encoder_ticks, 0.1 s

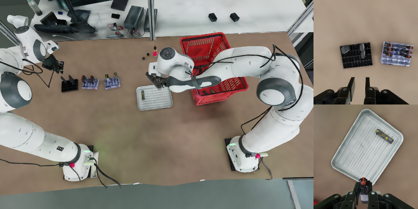R joints 20 18 34 -113 -21 134 -63, 403 -37 205, 16 5 -99, 76 63 16, 19. L joints -20 3 31 -127 -1 130 12, 522 644 213, 0 0 -100, 2 -100 0, 22. Camera -175 15 1166, 41 -1 -91, -5 -100 -1
2270,2251,2434,759,1806,3570,1335,19,1826,2082,2397,604,2034,3522,2182,22

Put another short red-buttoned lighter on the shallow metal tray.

2322,2368,2416,819,1636,3605,1213,0,1826,2082,2397,604,2034,3522,2182,22
